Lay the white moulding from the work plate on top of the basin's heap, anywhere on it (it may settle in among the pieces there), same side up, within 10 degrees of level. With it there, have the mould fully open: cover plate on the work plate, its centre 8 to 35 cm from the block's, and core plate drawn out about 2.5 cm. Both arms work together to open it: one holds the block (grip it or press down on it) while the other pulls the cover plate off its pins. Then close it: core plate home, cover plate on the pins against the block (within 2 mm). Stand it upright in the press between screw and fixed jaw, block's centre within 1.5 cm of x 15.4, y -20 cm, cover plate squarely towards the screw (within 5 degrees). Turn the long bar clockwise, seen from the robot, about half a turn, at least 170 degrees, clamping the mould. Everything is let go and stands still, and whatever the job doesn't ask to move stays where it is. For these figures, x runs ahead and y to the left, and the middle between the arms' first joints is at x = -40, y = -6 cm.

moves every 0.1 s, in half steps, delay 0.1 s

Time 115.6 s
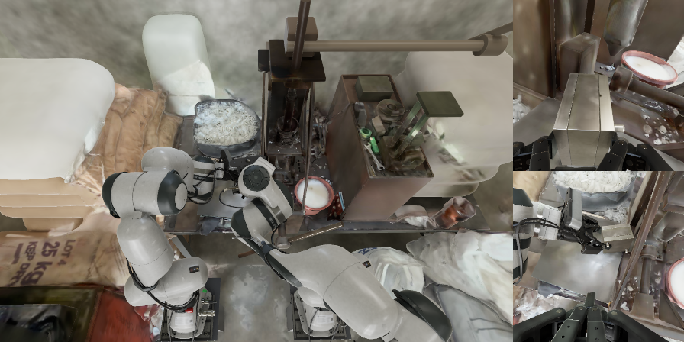C557 R490721373493591542599500517001e566655249 L491777423584552518532481407062e424654334

L557472490523502502490
L558472485528506504490
L558470483533510505490
L556468484526510503490
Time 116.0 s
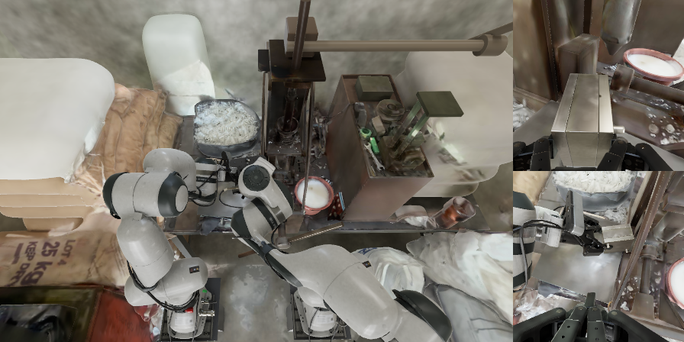C557 R490721373493591542599500517001e566655249 L492778423582552524533491406060e425653333

L551464487516508499490
L540466488510506497490
L533468491508504498490
L500500500500500500490
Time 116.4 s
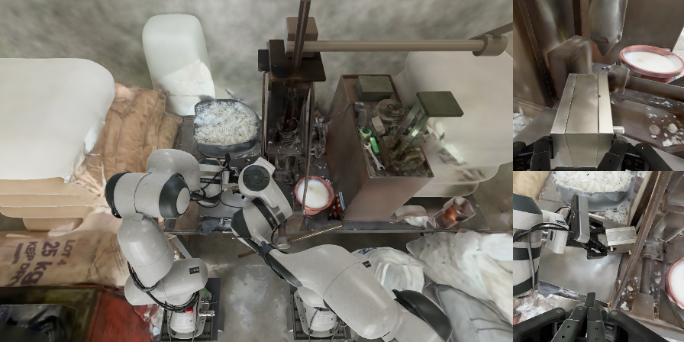C557 R490721373493591542599500517001e566655249 L496778422582552525531497405060e426653332

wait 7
L509500510502510499490
L516502520504522499490
L525504528505530496490
L531506535507536494490
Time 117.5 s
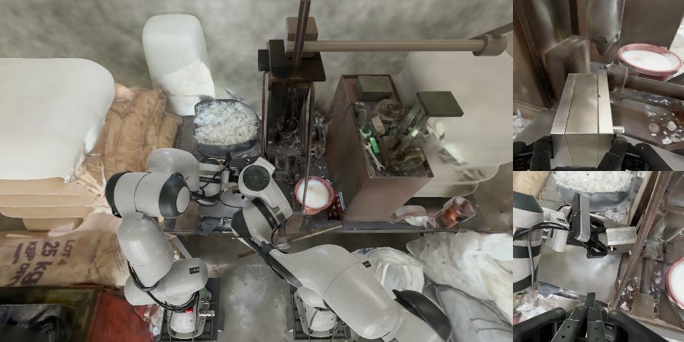C557 R490721373493591542599500517001e566655249 L496778422582553521526498403060e425653333

L538504537505534494490
L546500537505534494490e492542560
L557500540504536493490
L564494536502530493490e503544560
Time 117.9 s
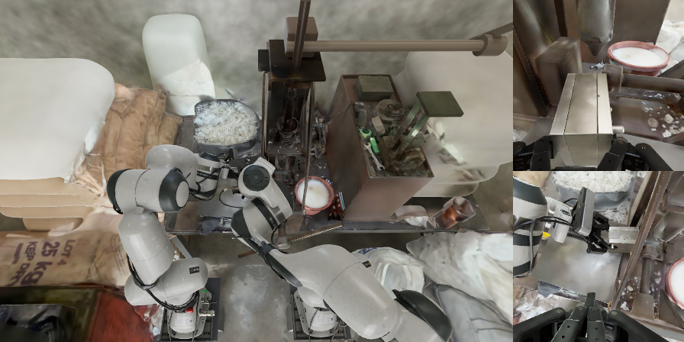C557 R490721373493591542599500517001e566655249 L498778424584553511514499401060e424656338

L562498534502526493490
L554502528500514492490
L538504531498508492490
L530504539498504494490
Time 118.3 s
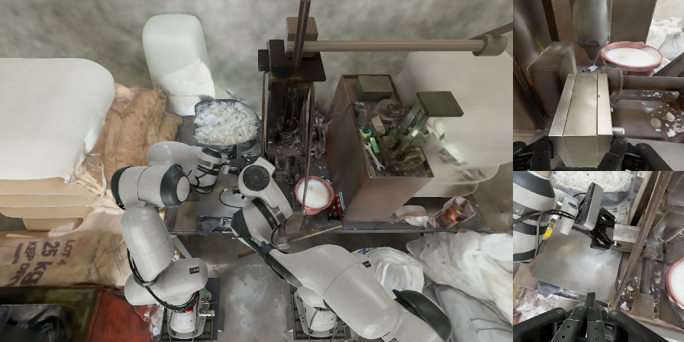C557 R490721373493591542599500517001e566655249 L501778427586552502502501400060e423660343

L529502550
L526502561499502496490
L522502571
L521498579e508540543
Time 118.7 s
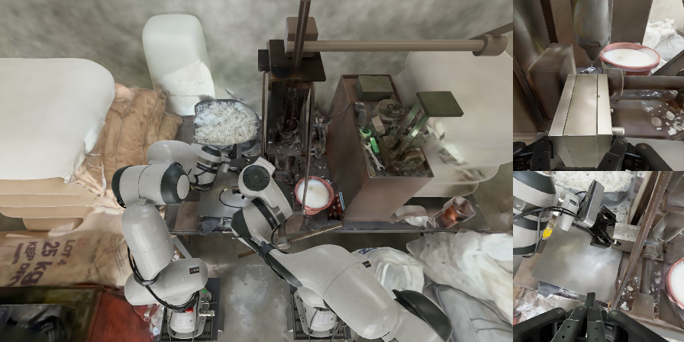C557 R490721373493591542599500517001e566655249 L501778428586551499499500400060e423662345

L520496577
L519500572499494496490
L517502558499494498490
L511498551499494498490
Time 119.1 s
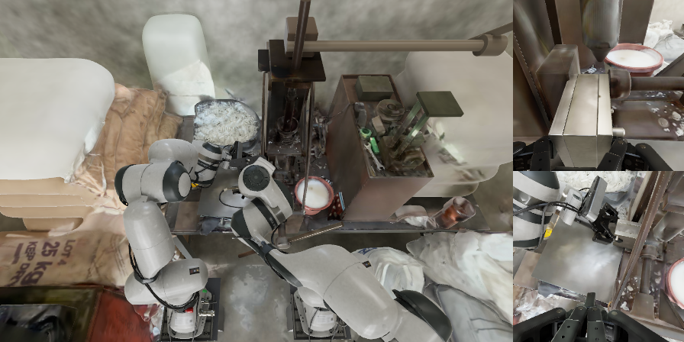C557 R490721373493591542599500517001e566655249 L503778431586550497497500400060e423664348

L524498547500494500490e512520521
L536498546500492500490
L548498544499492498490
L560500541499492498490
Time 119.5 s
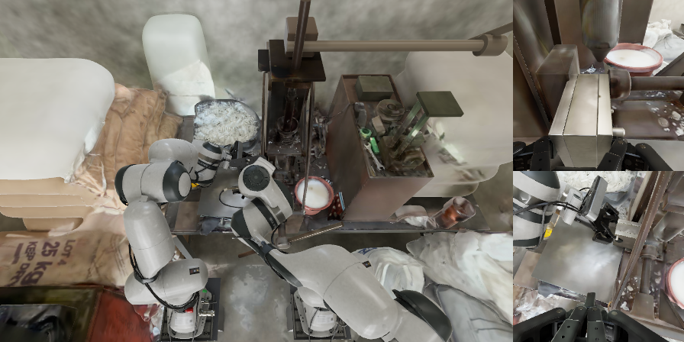C557 R490721373493591542599500517001e566655249 L503778431586551497496500400060e423664348

L569504538499492498490
L573508535499490498490
L572506533499490498490e528522523
L576504532499490498490
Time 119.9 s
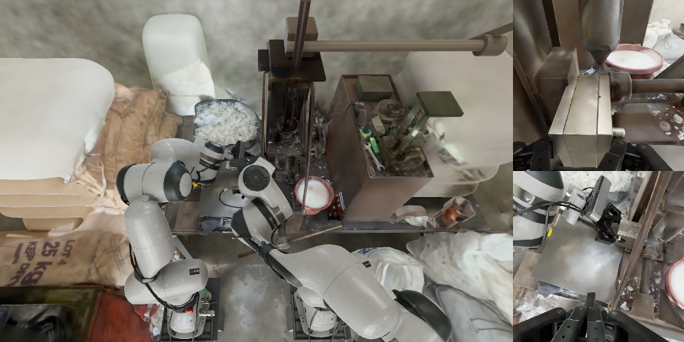C557 R490721373493591542599500517001e566655249 L506778431586551497496500400060e424664348

L573502529499490498490
L575504528499490498490e527520521
L578502525499490498490
L572500525499492498490
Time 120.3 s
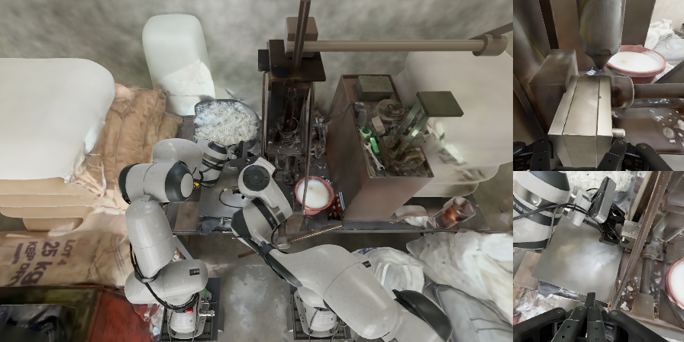C557 R490721373493591542599500517001e566655249 L509778431586551497496500400060e425665348

L564502525499492498490e524518518
L564502525499492498490
L553506526498492499490
L541504526497492497490
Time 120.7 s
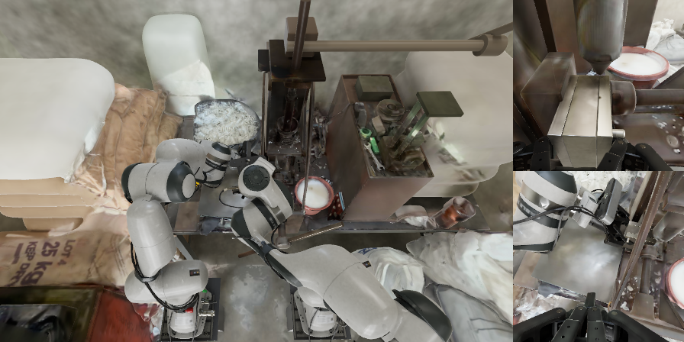C557 R490721373493591542599500517001e566655249 L513778431586551497496501400060e426665349

L537502527497492497490e513516517
L500500500500500500490
L500500500
hold
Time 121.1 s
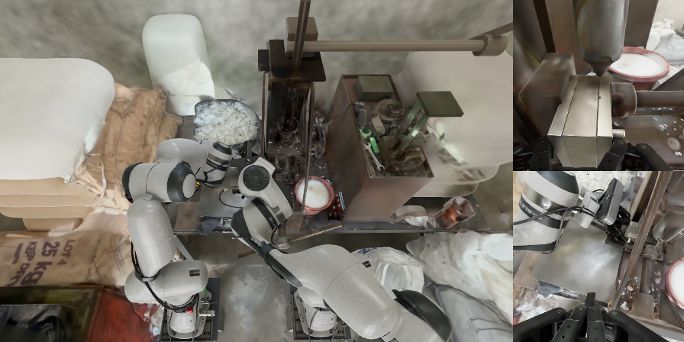C557 R490721373493591542599500517001e566655249 L513778431586551497496500400060e426665349

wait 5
R531498499502502499500 L500500500500498500514
R560498499502504499500 L500500500499496498514
R581496499504506499500 L500500500499496498514
R601496498506506498500 L496500501499494498507
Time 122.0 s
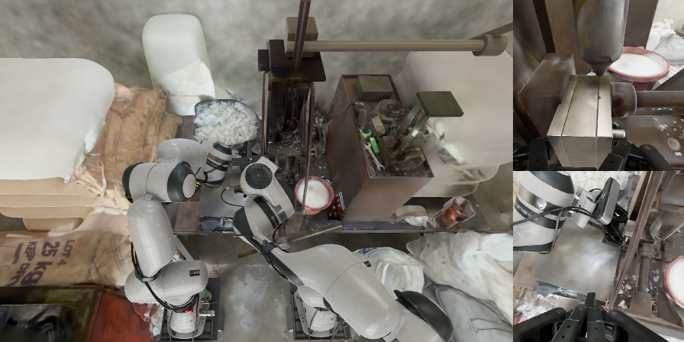C557 R493721374493591541599501515001e567656248 L513778431586551497496500400070e426665349

R609498496510506497500 L492498502499494498500
R608498494510506497500 L488496503499494498500
R610500493510506497500 L471494502502494499500
R613500494510506497500 L455494503
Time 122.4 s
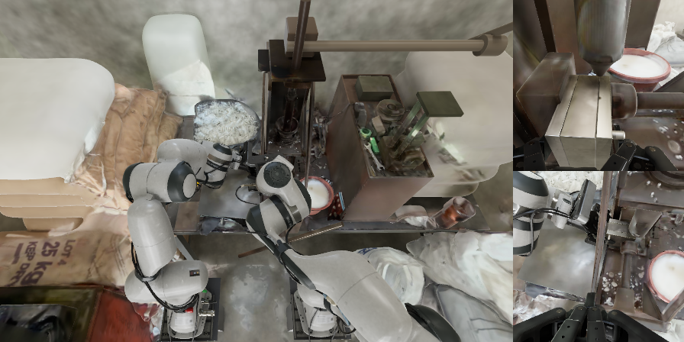C557 R508720374494591542599501510001e571661241 L514779431586550498498499400074e426665349

R609502496510504497500 L444492502
R611502495510504497500 L435486498
R610502493510506497500 L432480495
R607502494510506497500 L433478490
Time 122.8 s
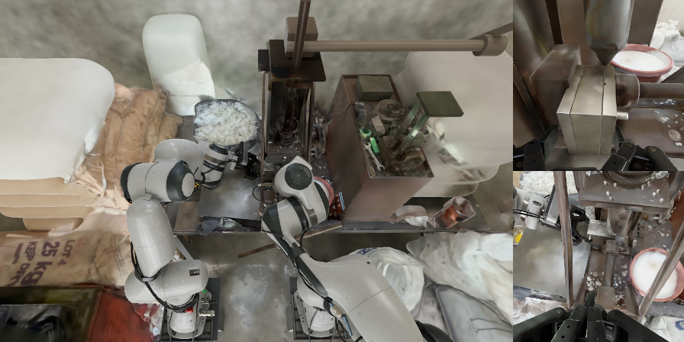C557 R523719374496590543600501506001e573667235 L507780433586550500500499400074e425665349

R607502494510506497500 L451478487
R604504493510504497500 L466480485
R598504494510504497500 L480482483
R573506493508502498500 L484484482
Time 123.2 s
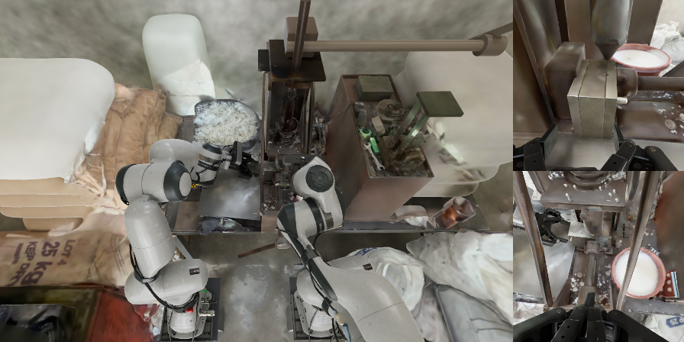C557 R537718374498589546600502502001e573673229 L502779433587550500501500400074e423664348

R563508494507502496500 L485486485
R555508495505502496500 L487488491
R553508495505500496500 L490492495
R549508496505500496500 L493496496
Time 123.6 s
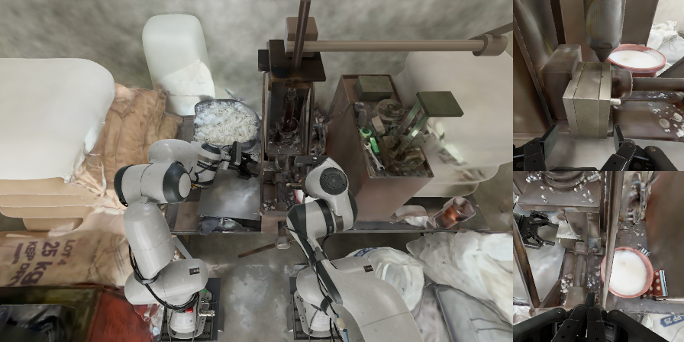C557 R545717374499588547600502500001e572677226 L501778431586550500500500400074e423663347

R543508496505500496500 L493498496
R536508496505500496500 L493498498
R532510495505500496500 L493496498
R530510496505498496500 L494496500
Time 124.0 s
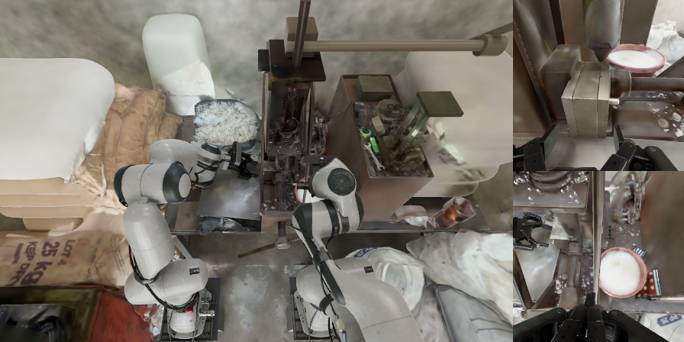C557 R549717374499588548600502498001e572678225 L501778431586550500500500400074e423663346

R530510496505498496500 L494496500
R528510496 L494496500
R522508498 L494496500
R518510497 L494496500
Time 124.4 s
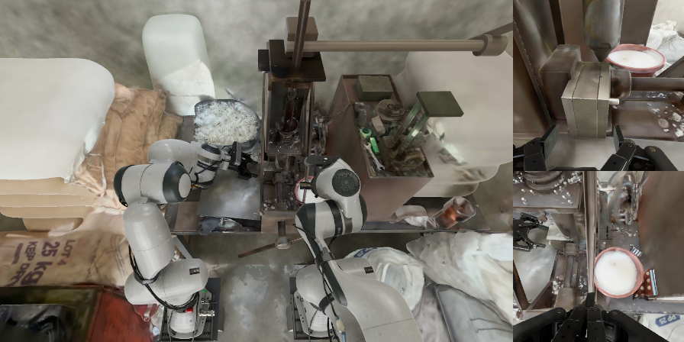C557 R552717374499588548600502498001e571679224 L501778431586550500500500400074e423663346

R513510496 L494496500
R512510497 L496498499
R512510497
R512510497
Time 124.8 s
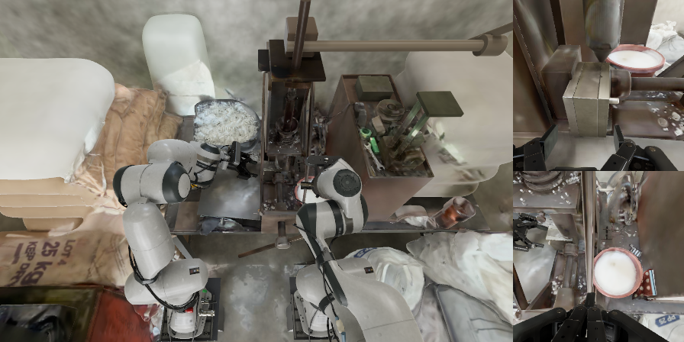C557 R552717374499588548600502498001e571680224 L501777431587550500500500400074e423662346

R512510497
R512510497
R510508497
R506504500
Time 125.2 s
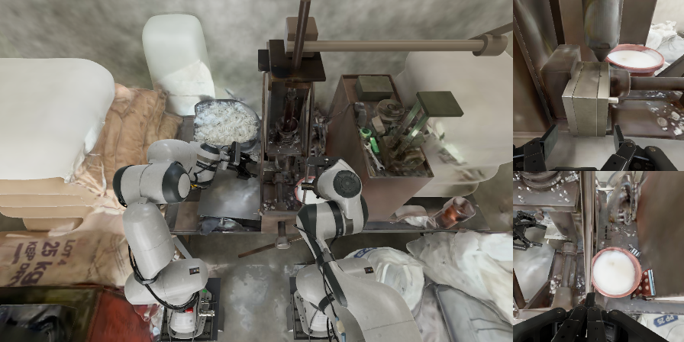C557 R553718373500588548600501499001e571680224 L500777431586550500500500400074e423662346

hold
hold
R499498504
R500498506
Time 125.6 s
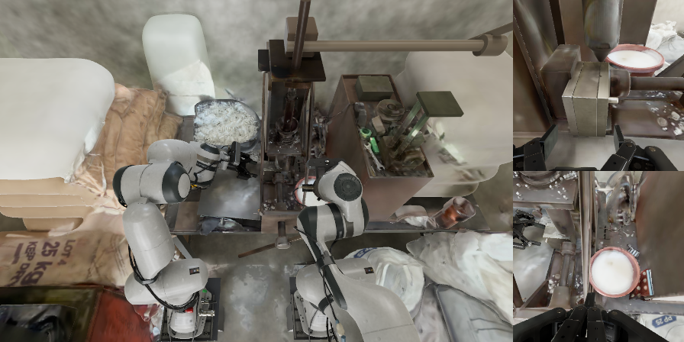C557 R553718372500587549600500499001e571682223 L500777431586550500500500400074e423662346

R500500506
R500500506
R498500507
R498498507
R498498507
R498498507
R498498507
R498498507
R498498507
R497498505
R499500504
hold
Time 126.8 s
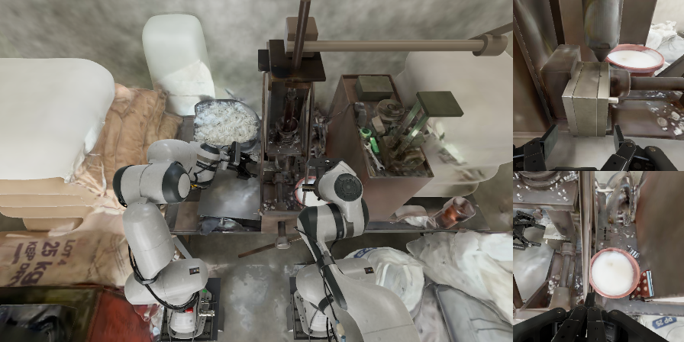C557 R553718373500587550600500499001e571682223 L500777431586550500500500400074e423662346

hold
L500500500500500500460
L500502500500500500460
L500502500500500500460
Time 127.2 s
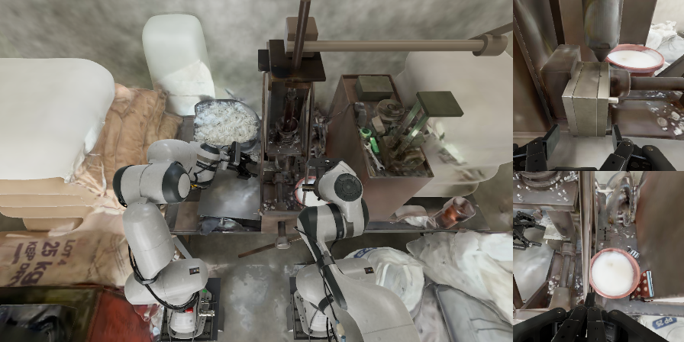C557 R553718373500587550600500499001e571682223 L500777431586550500500500400059e423662346

L500502500500500500460
L500502500500500500460
L500502500500500500466
L500502500500500500477
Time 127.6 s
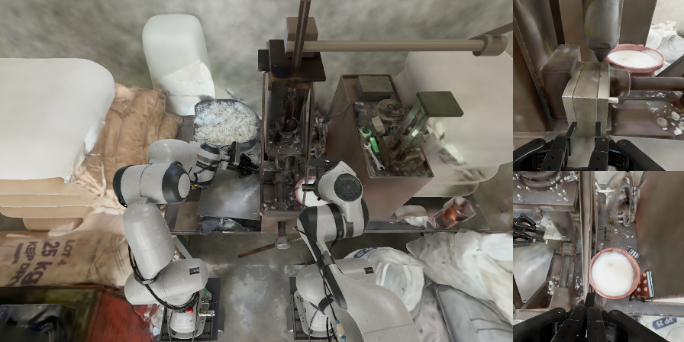C557 R553718373500587550600500499001e571682223 L500777431586550500500500400022e423662346

L500502500500500500488
hold
hold
hold
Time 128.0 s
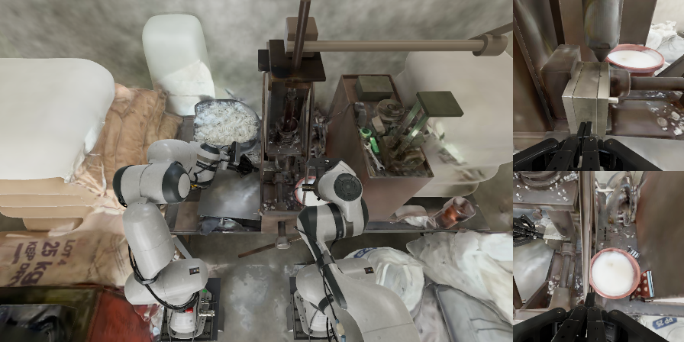C557 R553718373500587550600500499001e571682223 L501778431586550500500500400005e423663346

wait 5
L516524506
L532528511
L546530514
L552526520
L555520526
L563512523
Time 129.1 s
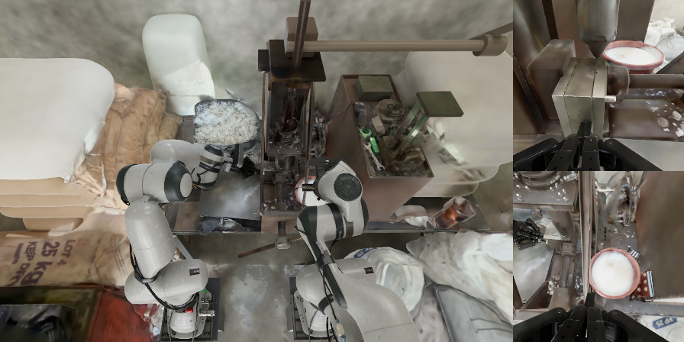C557 R553718373500587550600500499001e571682223 L503781430586551498498500400005e424664348

L578512523e521528529
L588512524
L592508521498496494495
L587508521498496494514
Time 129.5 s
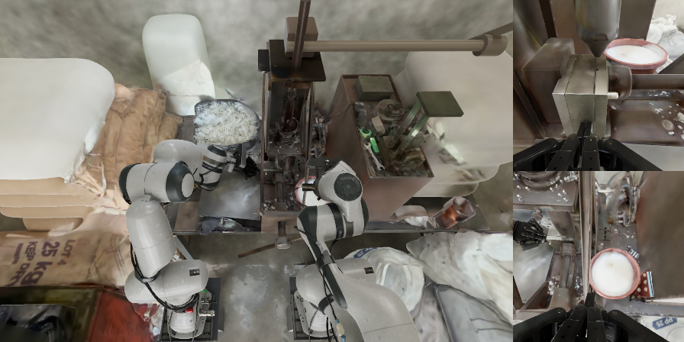C557 R553718373500587550600500499001e571682223 L508782430585552499498501400005e425665349

L578506519498496494500
L566508520496496495500
L561504522496496495490e515526525
L565504523496494495486
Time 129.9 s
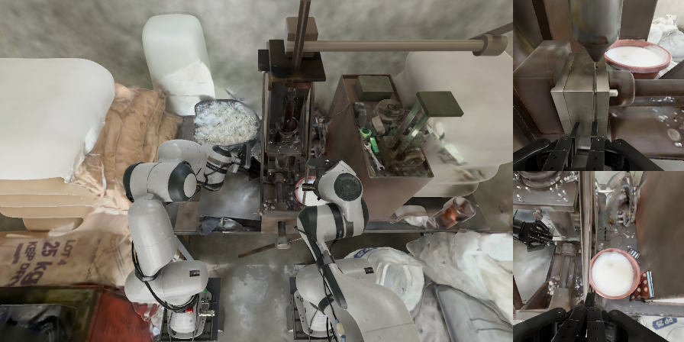C557 R553718373500587550600500499001e571682223 L512783430585552498497501400017e427666350

L568502520496494495489
L565500517496494495500e516522520
L568500518496494495500
L563500517496496495500
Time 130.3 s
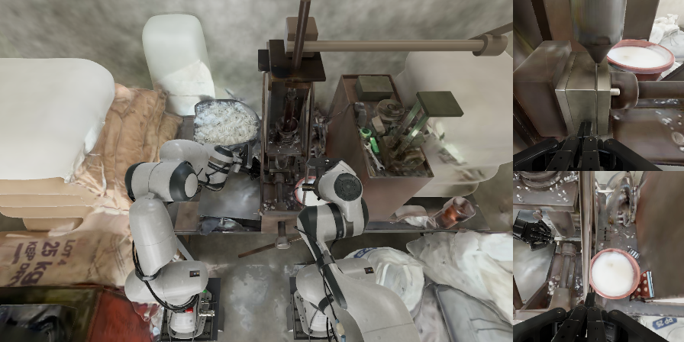C557 R553718373500587550600500499001e571682223 L514783430585552499498501400004e427666350

L555502517496496493495
L548504515496496493514
L542508517496494495500
L500500500500500500500
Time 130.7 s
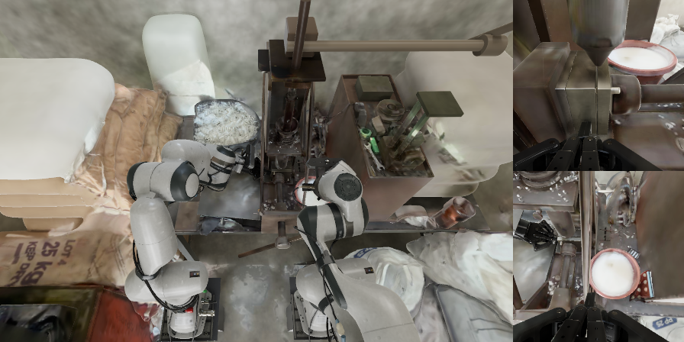C557 R553718373500587550600500499001e571682223 L516784430585552499498501400013e428667351

L500500500500500500491
L500498500500500500486
L500498500500500500490
hold
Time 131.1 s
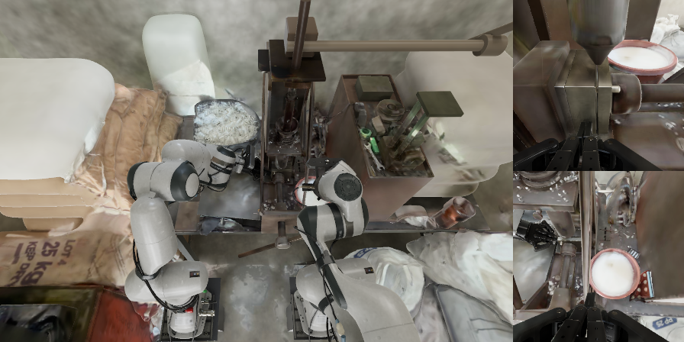C557 R553718373500587550600500499001e571682223 L516784430585552499498501400004e428667351

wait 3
L464488498498498501495
L428476496496494499514
L394446485496496507500
L373418472496496516500
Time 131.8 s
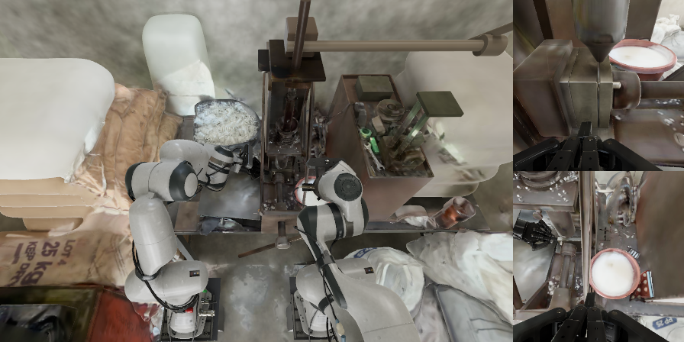C557 R553718373500587550600500499001e571682223 L512783431585552499499501400008e427666349

L378398446498498528534
L390390422497498534529
L411394386498496542525
L424402360497496547515
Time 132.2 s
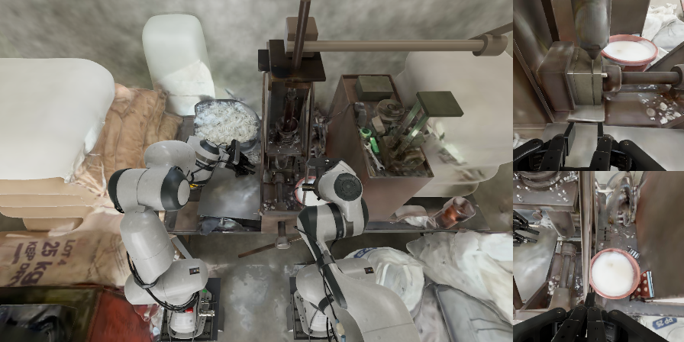C557 R553718373500587550600500499001e571682223 L494771427579562499498502400038e425655335

L432412338496494551505
L438416328497494555500
L439418326499494554500
L441416325502494556500
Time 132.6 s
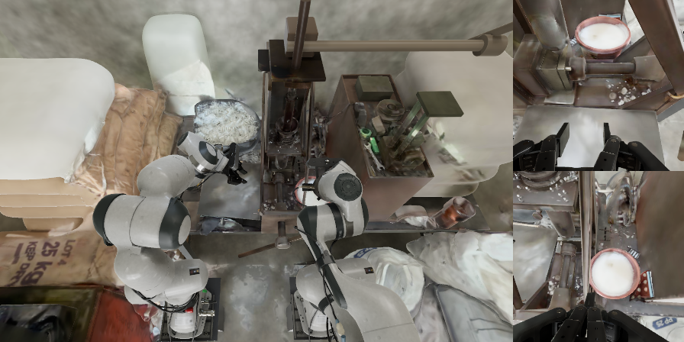C557 R553718373500587550600500499001e571682223 L485759407561579498497500400048e431644306

L438418328502492556500
L438418330503492555500
L437418333505492555500
L438420335505492555500
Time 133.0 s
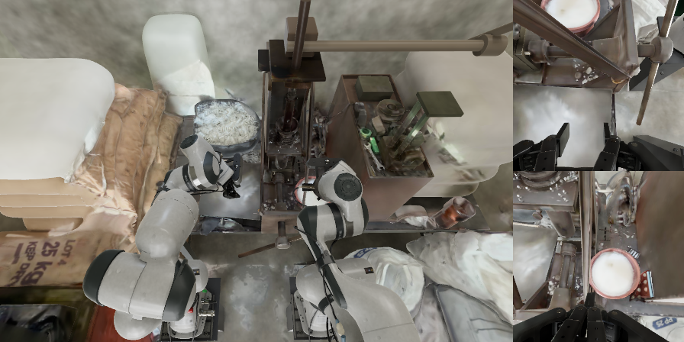C557 R553718373500587550600500499001e571682223 L478748382537593496496497400048e438646273

L454442384507492540500e508584333
L472466433507492523500e500558398
L487486470505494511500
L495498489
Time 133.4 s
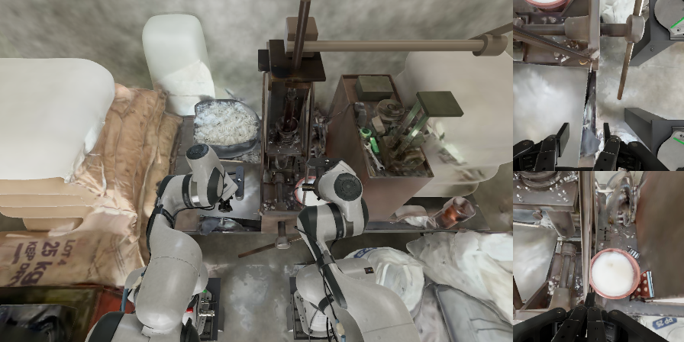C557 R553718373500587550600500499001e571682223 L471739365518598501499501400048e440657248

hold
L506498498
L508494500
L508494500
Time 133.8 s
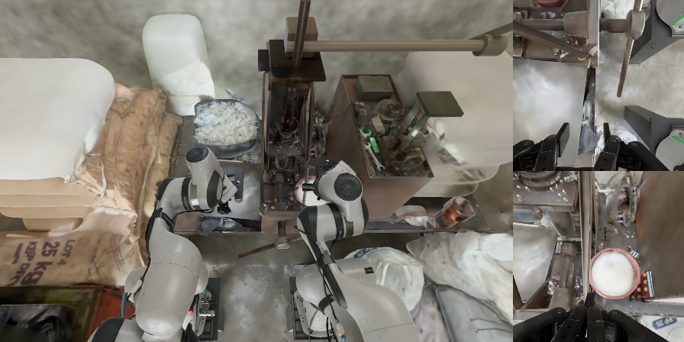C557 R553718373500587550600500499001e571682223 L470740365517599501500501400048e440658246

L509494502
L509494502
L509494502
L509494502
L509494502
L509494502
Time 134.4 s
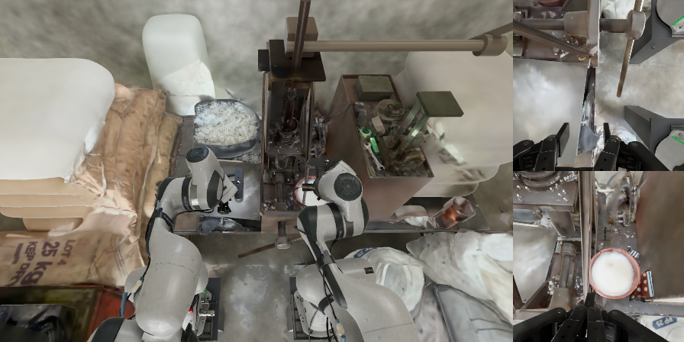C557 R553718373500587549600500499001e571682223 L470740365517599501500501400048e440658246

L507494502
L504496501
hold
hold
